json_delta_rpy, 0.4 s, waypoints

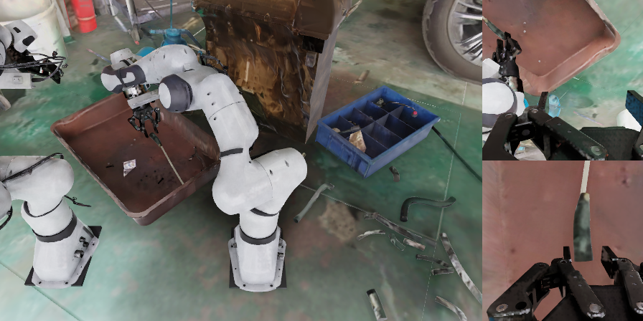R 500 132 31, -33 -23 -92, -63 77 3, 41. L 351 367 385, 47 -1 -88, -3 100 -2, 88. Camera -535 -265 991, 68 1 -74, 1 -100 0

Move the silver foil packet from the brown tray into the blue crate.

{"right": {"position": {"x": -19.6, "y": 13.5, "z": 32.8}, "rotation": {"roll": 0.2, "pitch": -0.6, "yaw": -0.6}, "grip": 0.55}}
